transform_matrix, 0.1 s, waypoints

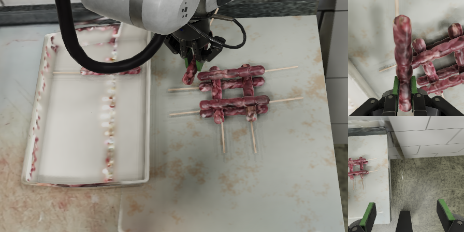R 350 -315 551, 48 1 -88, 0 -100 -1, 91. L 544 87 102, -1 1 -100, -31 -95 0, 19. Camera -8 5 856, 48 14 -86, 6 -99 -12
right matrix: 0.877 -0.002 0.480 0.350 -0.007 -1.000 0.007 -0.315 0.480 -0.009 -0.877 0.551; gripper: 0.091
left matrix: 0.951 -0.309 -0.011 0.544 -0.309 -0.951 0.007 0.087 -0.012 -0.003 -1.000 0.102; gripper: 0.019

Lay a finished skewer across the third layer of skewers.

left matrix: 0.998 -0.062 -0.004 0.513 -0.062 -0.998 0.000 0.016 -0.004 0.000 -1.000 0.113; gripper: 0.000
